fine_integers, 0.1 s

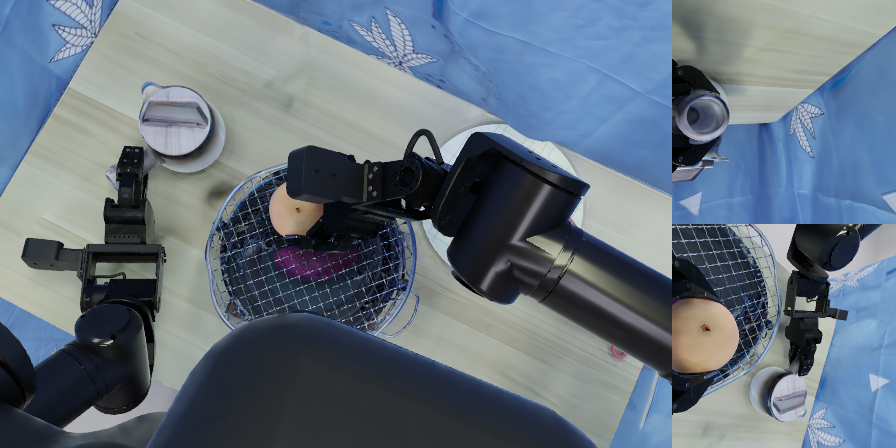R 273 133 203, -24 64 -73, 94 35 0, 65. L 263 398 69, 87 42 -25, 29 -2 96, 33. Camera 157 32 965, 15 7 -99, 40 -92 0
27259,13269,20306,-14086,-20237,-5513,6545,26337,39760,6947,12489,17079,14429,3260

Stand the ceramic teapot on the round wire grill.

27259,13271,20307,-14085,-20237,-5513,4946,26330,39771,6946,12489,17079,14429,1046
